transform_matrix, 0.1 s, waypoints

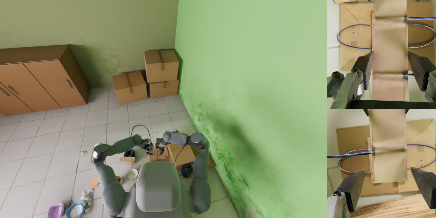R 487 -17 215, -7 24 -97, 100 4 -6, 64. L 487 65 213, -4 -46 -89, -100 -4 6, 47. Camera -73 -1 1545, 66 -4 -75, -4 -100 3
right matrix: -0.025 0.997 -0.071 0.487 0.969 0.041 0.244 -0.017 0.246 -0.063 -0.967 0.215; gripper: 0.064
left matrix: 0.067 -0.997 -0.039 0.487 -0.889 -0.042 -0.455 0.065 0.452 0.065 -0.889 0.213; gripper: 0.047

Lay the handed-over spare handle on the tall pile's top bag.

right matrix: -0.024 0.998 -0.063 0.490 0.970 0.039 0.241 -0.017 0.243 -0.055 -0.968 0.209; gripper: 0.062
left matrix: 0.062 -0.998 -0.034 0.487 -0.892 -0.040 -0.450 0.064 0.447 0.058 -0.892 0.213; gripper: 0.040
